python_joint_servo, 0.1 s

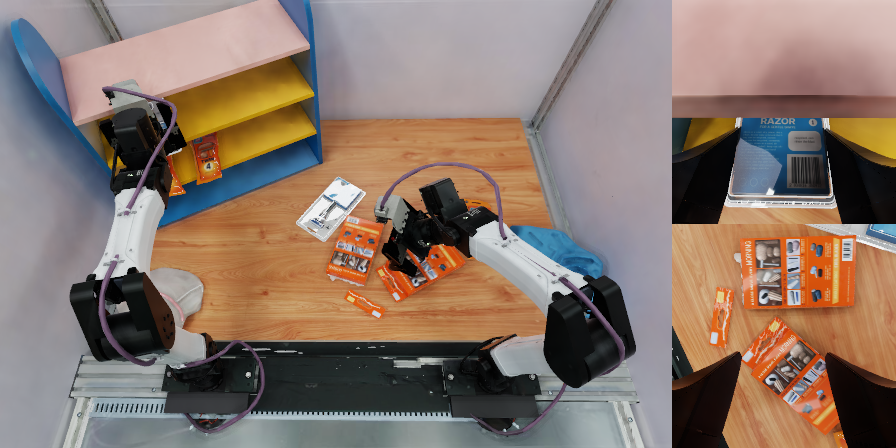R joints 26 78 53 -31 -28 -35, 257 -110 125, 22 64 -74, 94 -33 -1, 90. L joints 11 83 71 -3 -15 -4, 448 435 306, 86 43 -25, 45 -89 -1, 81. Camera -159 2 961, 50 3 -86, 1 -100 -3
right.servo_j([0.451, 1.366, 0.917, -0.540, -0.490, -0.619])
right.gripper.move(0.090)
left.servo_j([0.194, 1.447, 1.241, -0.052, -0.256, -0.074])
left.gripper.move(0.081)

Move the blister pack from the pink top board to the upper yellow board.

left.gripper.move(0.090)
